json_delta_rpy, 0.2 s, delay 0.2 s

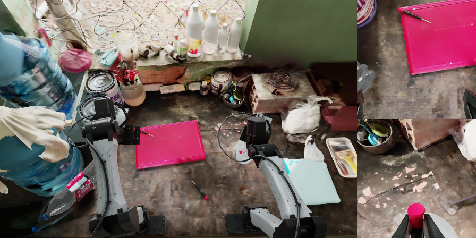R 336 -268 223, 72 -32 -62, -43 -90 -3, 13. L 273 271 310, 43 -1 -90, -2 -100 0, 98. Camera -115 49 984, 57 2 -82, -1 -100 -3

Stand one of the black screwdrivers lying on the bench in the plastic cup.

{"right": {"position": {"x": 0.2, "y": -0.7, "z": 0.4}, "rotation": {"roll": 0.2, "pitch": 0.0, "yaw": 0.0}, "grip": 0.00}}
